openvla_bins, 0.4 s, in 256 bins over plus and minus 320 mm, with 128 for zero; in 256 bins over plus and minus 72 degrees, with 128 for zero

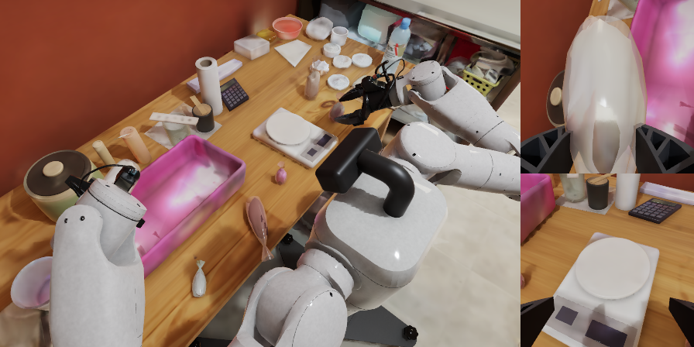R 259 -201 991, -77 13 62, 30 -79 54, 89. L -312 47 645, -39 -8 92, 73 58 36, 41. Camera 868, 0 -59 -81

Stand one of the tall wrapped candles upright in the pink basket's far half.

128 128 128 128 128 128 254 125 129 134 119 126 133 87
